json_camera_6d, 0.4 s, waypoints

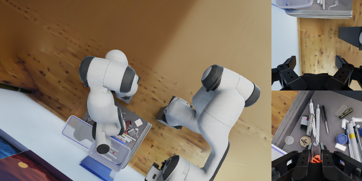R -237 239 1154, -20 -21 96, 97 8 22, 16. L 128 445 882, -2 20 98, 52 -83 18, 85. Camera 1259, 0 -16 -99
{"right": {"position": [-0.237, 0.239, 1.154], "rotation": [0.119, -0.974, -0.192, 0.972, 0.075, 0.222], "gripper": 0.016}, "left": {"position": [0.128, 0.445, 0.882], "rotation": [-0.852, -0.515, 0.089, 0.523, -0.834, 0.177], "gripper": 0.085}}

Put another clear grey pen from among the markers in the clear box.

{"right": {"position": [-0.239, 0.239, 1.177], "rotation": [0.119, -0.976, -0.183, 0.977, 0.082, 0.197], "gripper": 0.016}, "left": {"position": [0.128, 0.445, 0.882], "rotation": [-0.852, -0.516, 0.089, 0.523, -0.834, 0.177], "gripper": 0.085}}
